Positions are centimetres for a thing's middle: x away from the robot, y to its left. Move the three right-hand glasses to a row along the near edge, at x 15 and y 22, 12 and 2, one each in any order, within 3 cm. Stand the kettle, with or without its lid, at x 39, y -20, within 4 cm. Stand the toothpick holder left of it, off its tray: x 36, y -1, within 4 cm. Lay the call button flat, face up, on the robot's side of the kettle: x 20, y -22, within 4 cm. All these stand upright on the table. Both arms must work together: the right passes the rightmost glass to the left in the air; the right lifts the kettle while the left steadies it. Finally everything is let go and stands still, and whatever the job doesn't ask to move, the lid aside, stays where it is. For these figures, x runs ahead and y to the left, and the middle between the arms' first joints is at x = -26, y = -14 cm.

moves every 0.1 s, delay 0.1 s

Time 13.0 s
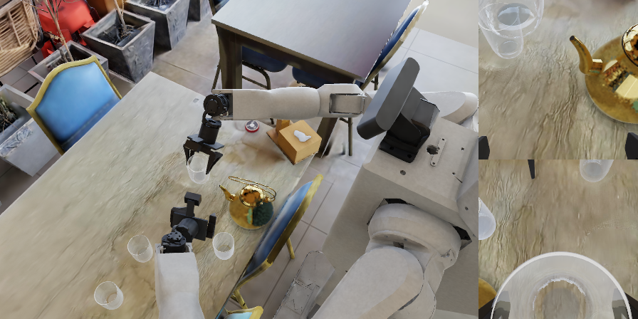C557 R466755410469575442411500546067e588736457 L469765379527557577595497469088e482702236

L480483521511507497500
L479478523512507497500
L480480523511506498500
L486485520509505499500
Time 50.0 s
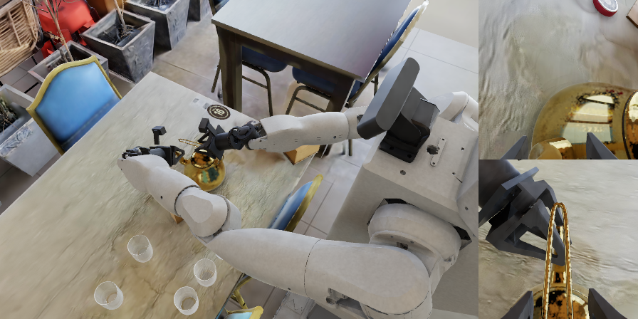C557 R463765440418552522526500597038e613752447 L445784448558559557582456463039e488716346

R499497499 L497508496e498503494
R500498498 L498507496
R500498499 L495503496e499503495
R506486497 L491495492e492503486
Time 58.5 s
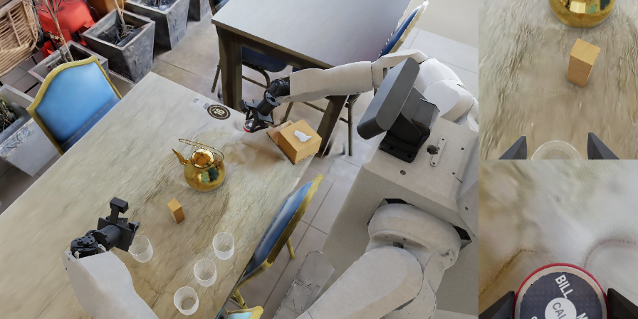C557 R510798485448585490478498598059e640719475 L421757366529567568592499462039e477707248

R500503460
R498501459
R497500460
R497500461
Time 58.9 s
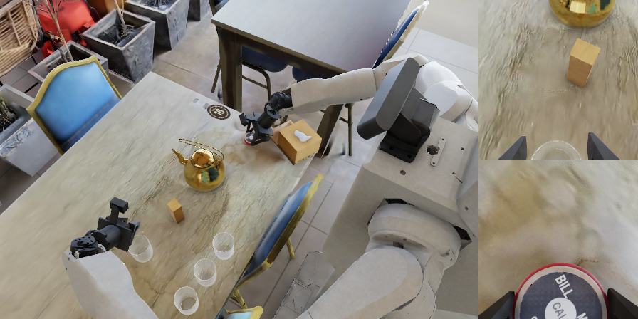C557 R509799470449585490478499598059e642722474 L421757366529567568592499462039e477707248

R497501461
R498501461
R498500460
R497500460
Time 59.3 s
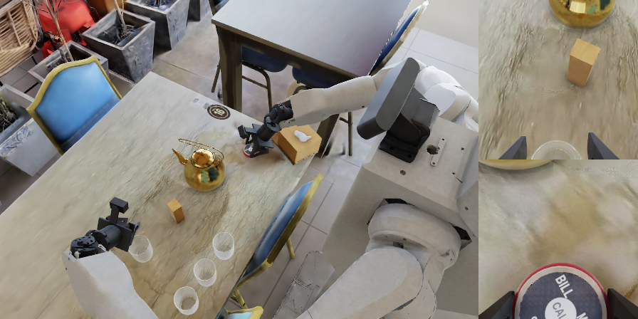C557 R509800455449585490478498598059e641726471 L421757366529567568592499462039e477707248

R497500460
R497500460
R498500460
R497500460e492508495
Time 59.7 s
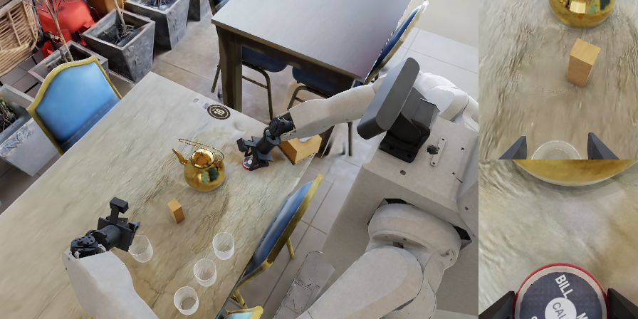C557 R508800441449585490478498598059e640731468 L421757366529567568592499462039e477707248

R497500460e491507496
R496499463
R493497468
R497500476
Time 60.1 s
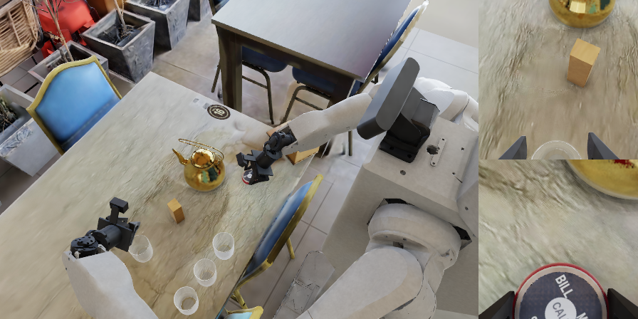C557 R506800427448585490478498598059e637734465 L421757366529567568592499462039e477707248

R500509482e492501501
R500513488e492497504
R498510492
R493505499
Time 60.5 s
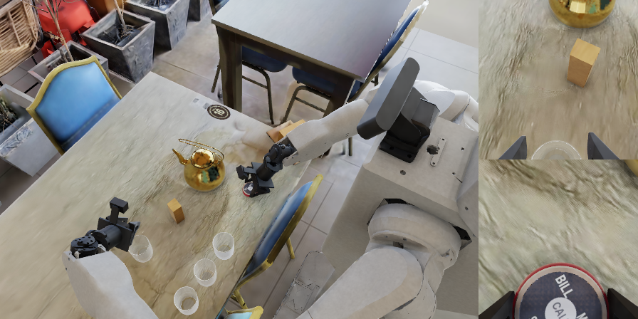C557 R507805419450586487477501597059e634736464 L421757366529567568592499462039e477707248

R496504498
R498505496e493496505
R499507497e493494506
R498505500
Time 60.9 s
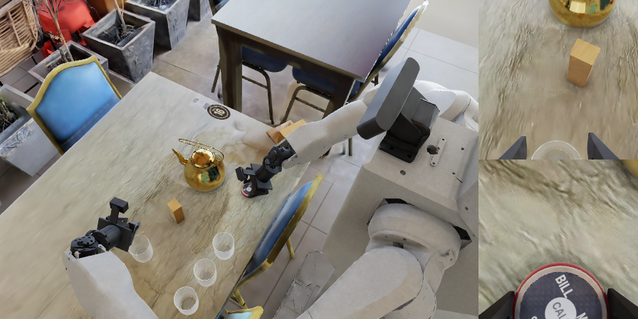C557 R508808417450586487476501597059e633736464 L421757366529567568592499462039e477707248

R494500505
R497502503
R499504501e495495505
R499503501e495494505
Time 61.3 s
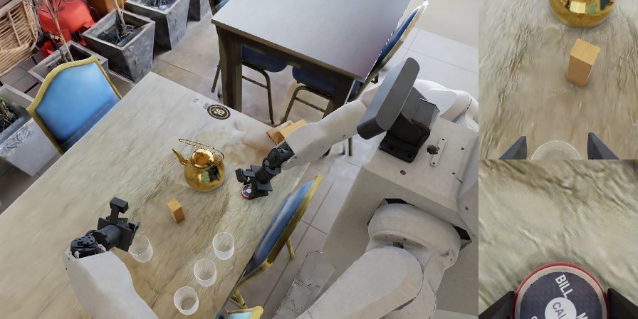C557 R506809418448585488477500597059e631735465 L421757366529567568592499462039e477707248

R499500502
R500501502
hold
hold
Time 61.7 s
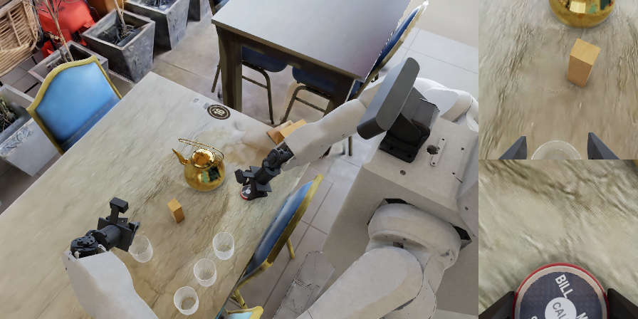C557 R506809418448585488477500597059e630735466 L421757366529567568592499462039e477707248

R500500501500500500524
R500500501500500500524
R500500501500501500519
hold
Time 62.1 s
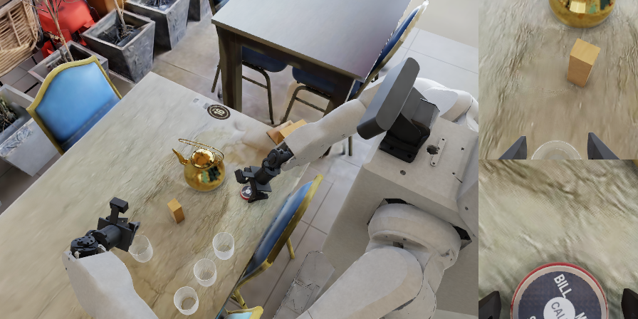C557 R506809418448585488477500597081e630735466 L421757366529567568592499462039e477707248

hold
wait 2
R502488500
R505477501
R508463502
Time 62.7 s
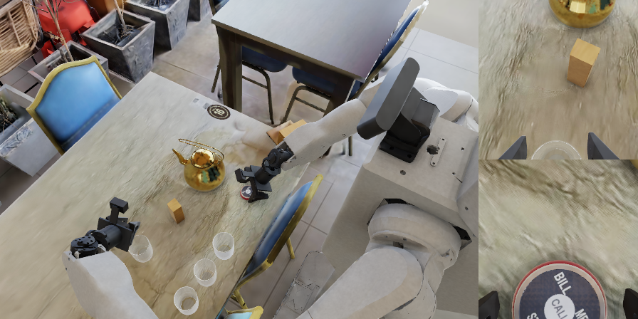C557 R507805417449585488478500597081e631733467 L421757366529567568592499462039e477707248

R510457504
R510453505e509474518
R509452505e507472519
R506456507
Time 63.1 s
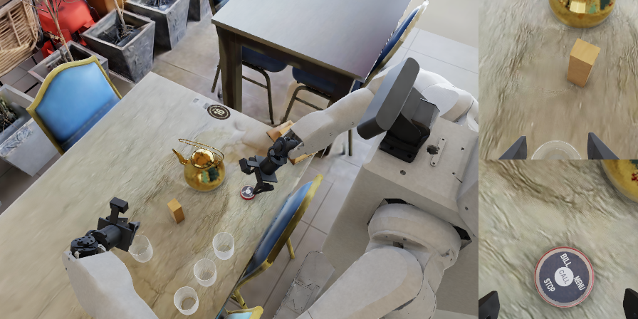C557 R511788418449585487478501597081e635726471 L421757366529567568592499462039e477707248

R504463507
R504482502
R503496500e500492505
R502501499e498494504
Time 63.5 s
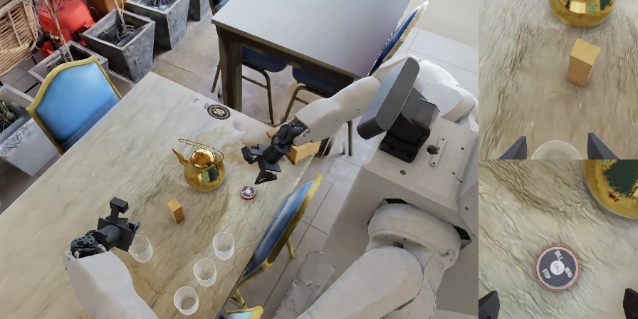C557 R512779419449585488478500597081e636721475 L421757366529567568592499462039e477707248

R499498501
R497496504
R498497503
hold
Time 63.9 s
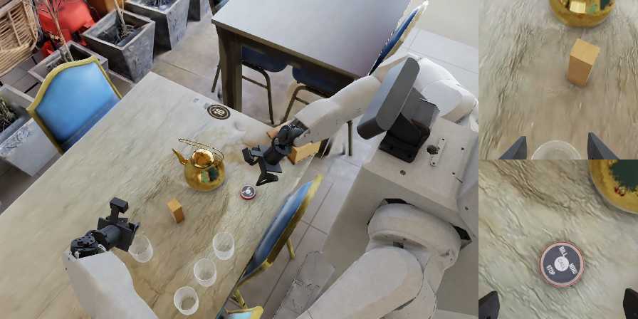C557 R512779419449585488478500597081e636720475 L421757366529567568592499462039e477707248

hold
hold
hold
hold
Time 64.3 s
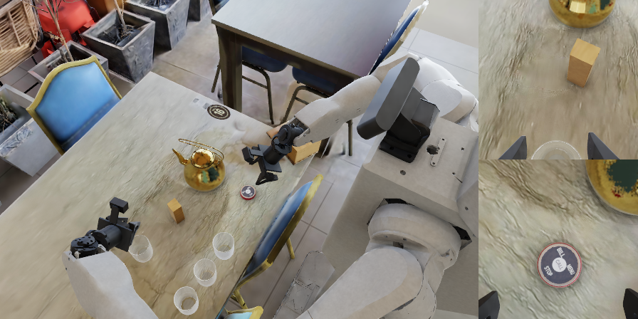C557 R512779419448585488478500597081e636720476 L421757366529567568592499462039e477707248

hold
hold
hold
hold
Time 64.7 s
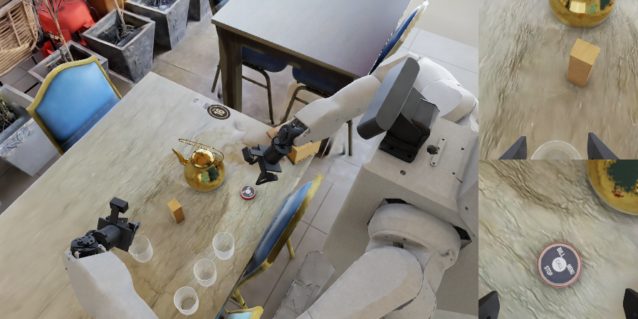C557 R512779419448585488478500597081e636720476 L421757366529567568592499462039e477707248

hold
hold
hold
hold
